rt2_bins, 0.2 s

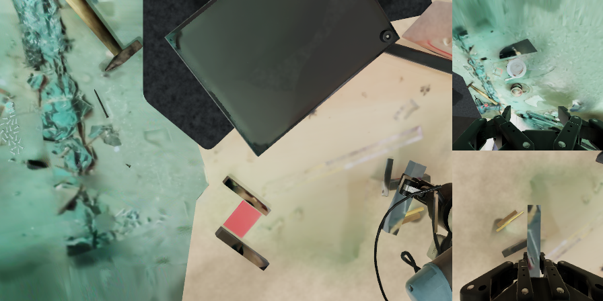R 397 -612 77, 0 0 -100, 30 95 0, 24. L 373 361 414, 47 0 -88, 1 100 0, 88. Camera 672 -80 974, -23 -20 -95, 5 -98 19

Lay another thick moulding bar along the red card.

0 128 128 128 128 128 128 255 128 128 128 128 128 128 0
